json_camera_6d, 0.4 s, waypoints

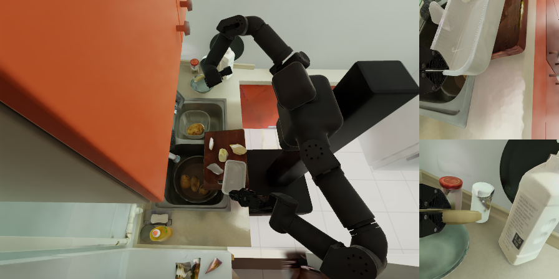R -4 -451 1335, -13 -47 87, 38 78 49, 6. L 118 289 1022, -50 9 86, -9 98 -15, 2. Camera 1120, 0 -46 -89
{"right": {"position": [-0.004, -0.451, 1.335], "rotation": [0.914, -0.400, -0.076, 0.384, 0.784, 0.487], "gripper": 0.006}, "left": {"position": [0.118, 0.289, 1.022], "rotation": [0.862, 0.150, 0.484, -0.088, 0.985, -0.149], "gripper": 0.002}}

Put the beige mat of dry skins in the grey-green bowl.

{"right": {"position": [-0.003, -0.441, 1.359], "rotation": [0.913, -0.400, -0.077, 0.384, 0.783, 0.490], "gripper": 0.000}, "left": {"position": [0.118, 0.289, 1.022], "rotation": [0.862, 0.150, 0.484, -0.087, 0.985, -0.149], "gripper": 0.000}}
